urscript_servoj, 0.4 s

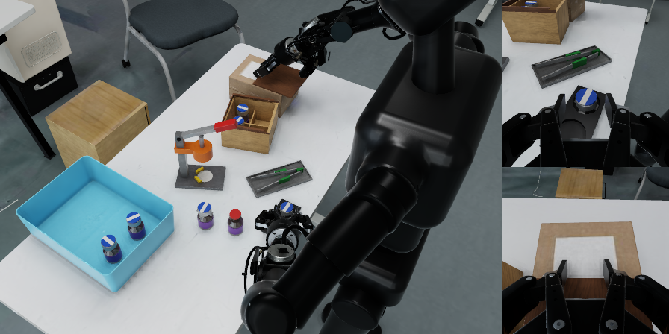R joints 64 -42 1 58 106 -19 11, 552 -369 109, 67 1 -74, 1 -100 0, 48. L joints -26 44 -4 -102 -40 -14 0, 232 64 67, 34 -83 -44, -93 -38 0, 50. Camera -55 756 1068, 33 -58 -75, -86 -50 1
servoj([1.1105, -0.7296, 0.0181, 1.0190, 1.8587, -0.3252, 0.1966]) # right
rq_move(116) # right
servoj([-0.4603, 0.7693, -0.0704, -1.7873, -0.7030, -0.2378, 0.0044]) # left
rq_move(109) # left

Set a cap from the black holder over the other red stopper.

servoj([1.1036, -0.7944, 0.0248, 1.1273, 1.8745, -0.3139, 0.2436]) # right
servoj([-0.4610, 0.6629, -0.0691, -1.6911, -0.6952, -0.2307, -0.0028]) # left
rq_move(106) # left
